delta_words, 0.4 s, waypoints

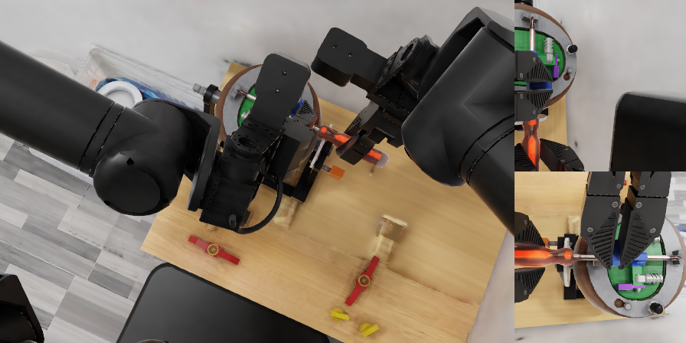R 144 670 200, -19 98 -2, 44 11 89, 25. L 58 628 241, 27 77 58, 90 2 -44, 9. Camera 884, 0 97 23, 100 0 0

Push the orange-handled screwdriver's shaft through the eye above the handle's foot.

R left 13 up 1 away 7 tipaway 0 close 25 L right 0 tipaway 0 close 9
